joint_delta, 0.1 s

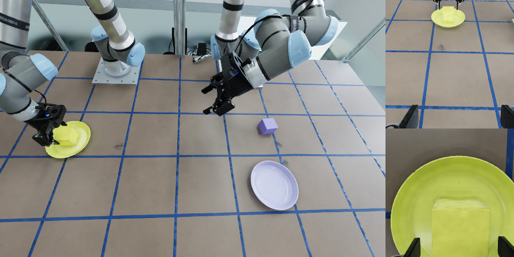R joints 59 -78 121 -134 -89 -122, 474 -497 58, 0 0 -100, 100 1 0, 88. L joints -85 -85 -116 -71 45 94, 453 91 270, 0 -71 -71, -100 -1 0, 88. Camera 814 21 708, -50 6 -86, 2 100 6

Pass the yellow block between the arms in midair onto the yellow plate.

R499446465588500499500
